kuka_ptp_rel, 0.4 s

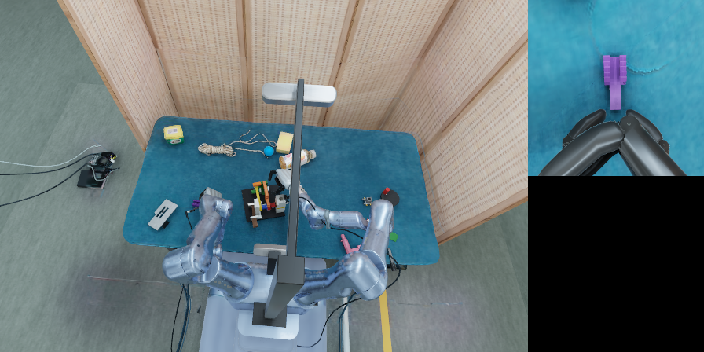R joints 54 -99 34 -99 -16 54 -57, 416 26 144, -18 81 -56, 97 24 4, 52, tips -35 94 119, -52 134 137, -52 87 95, -55 85 65, -70 83 53. L joints -79 -122 39 -87 -22 102 33, 354 313 39, 9 26 -96, 99 -14 6, 22, tips 20 101 113, 44 115 137, 38 76 82, 48 74 63, 62 70 51. Camera -155 32 1297, 47 2 -88, 8 -100 2

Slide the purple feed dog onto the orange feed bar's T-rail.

R: GRIP(57.9)
L: PTP_REL {A1 4.91, A2 0.95, A3 -1.87, A4 3.34, A5 5.24, A6 -0.13, A7 4.44}
L: GRIP(28.3)
